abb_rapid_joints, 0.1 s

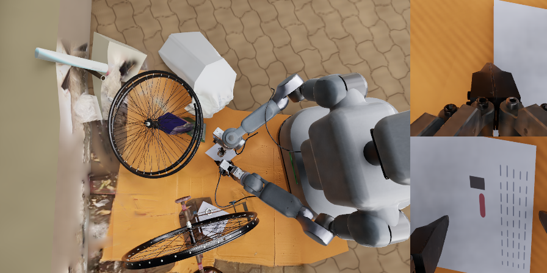R joints -61 69 2 85 105 -16 70, 340 -174 14, 5 5 -100, -75 -66 -7, 75. L joints 57 -81 20 -66 -10 16 1, 403 -118 8, 51 -53 -68, -72 -70 0, 0. Camera 484 -5 1532, -3 -17 -98, -98 19 0
T_ROB_R: MoveAbsJ [-60.8,69.2,1.6,84.8,105.3,-15.7,70.5], vmax, fine, tool0;
T_ROB_R: g_MoveTo 74.9;
T_ROB_L: MoveAbsJ [57.0,-80.8,20.1,-65.7,-9.9,15.5,0.9], vmax, fine, tool0;
T_ROB_L: g_MoveTo 0.0;

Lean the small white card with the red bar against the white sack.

T_ROB_R: MoveAbsJ [-60.7,69.3,1.4,84.2,105.1,-15.8,70.2], vmax, fine, tool0;
T_ROB_R: g_MoveTo 75.5;
T_ROB_L: MoveAbsJ [57.0,-80.7,20.1,-65.5,-10.0,15.8,1.0], vmax, fine, tool0;
